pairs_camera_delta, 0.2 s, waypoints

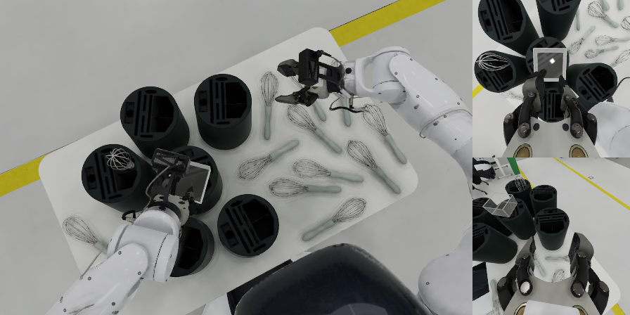R 100 -168 966, -93 2 38, 7 -97 22, 68. L -116 71 911, 14 -35 93, 97 23 -5, 21. Camera 1227, 0 -21 -98

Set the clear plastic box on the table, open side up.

R: position x=+9 y=-4 z=+1 rotation rx=+0.6 ry=+0.2 rz=+0.4 grip=+1 | L: position x=-3 y=-1 z=+5 rotation rx=-0.2 ry=-0.2 rz=-0.4 grip=+1
